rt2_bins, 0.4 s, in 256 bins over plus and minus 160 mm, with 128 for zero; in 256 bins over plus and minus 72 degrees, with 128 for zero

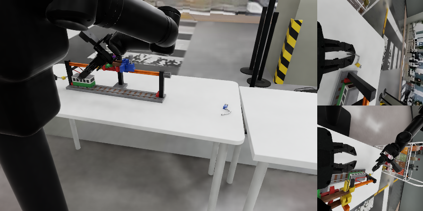R 466 91 144, 3 77 -63, 99 6 13, 22. L 586 351 53, 79 15 -60, 19 -98 1, 6. Camera -420 -484 559, 84 19 -50, 22 -98 1

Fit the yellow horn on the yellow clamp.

0 128 128 128 128 128 128 185 103 130 133 145 120 115 255
